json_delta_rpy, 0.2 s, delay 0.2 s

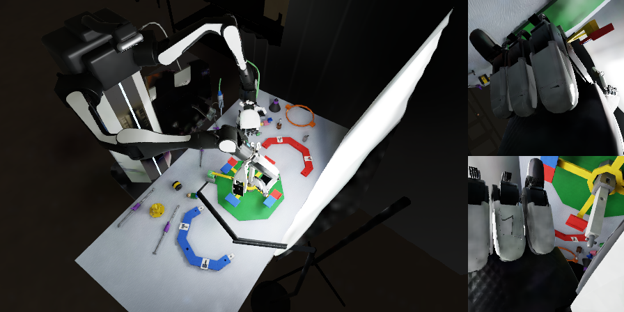R 593 23 210, -16 -33 -93, -65 -67 35, 95, tips 35 127 69, 35 6 77, 23 74 8, 39 72 -5, 53 72 -17. L 312 299 35, -37 -52 -77, 82 -58 0, 35, tips 30 -102 72, 31 -42 75, 20 -74 9, 32 -73 -5, 47 -73 -20. Camera 792 -290 1024, -36 40 -84, 74 67 0

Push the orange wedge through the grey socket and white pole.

{"left": {"position": {"x": -0.4, "y": -0.5, "z": -5.8}, "grip": 0.33}}
